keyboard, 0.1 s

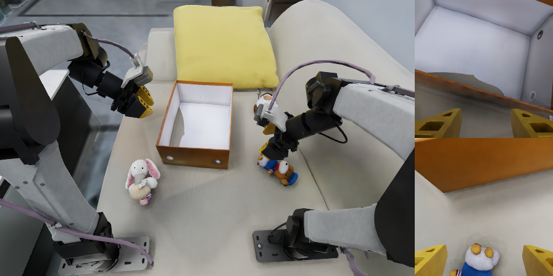R 171 453 314, -53 83 19, 33 -1 94, 63. L -160 401 394, 73 68 1, 16 -16 -97, 40. Camera 559, 1 82 58, 100 -1 0

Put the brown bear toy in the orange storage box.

R> d12 s16 k4 e4 l4 z15 L> a1 s13 k2 q5 j3 z16
